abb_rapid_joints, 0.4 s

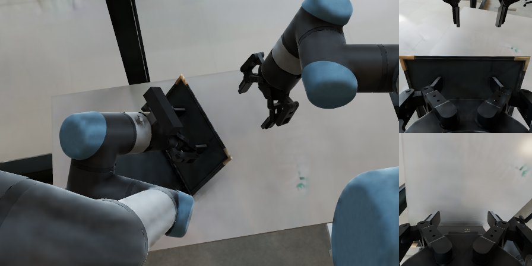R joints -190 -74 113 -118 -71 60, 508 -126 129, -11 36 -93, -95 -30 0, 85. L joints -207 -62 130 -193 -120 36, 494 10 104, 21 -67 -71, -95 -30 0, 85. Camera 100 70 1029, 38 -8 -92, -19 -98 0
T_ROB_R: MoveAbsJ [-190.4,-74.2,112.8,-117.5,-70.7,60.1], vmax, fine, tool0;
T_ROB_R: g_MoveTo 84.9;
T_ROB_L: MoveAbsJ [-207.0,-61.6,130.1,-193.4,-120.4,35.7], vmax, fine, tool0;
T_ROB_L: g_MoveTo 85.0;

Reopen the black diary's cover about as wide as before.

T_ROB_R: MoveAbsJ [-192.1,-74.8,111.9,-115.6,-71.1,58.6], vmax, fine, tool0;
T_ROB_L: MoveAbsJ [-208.0,-59.4,129.2,-195.5,-119.8,34.8], vmax, fine, tool0;
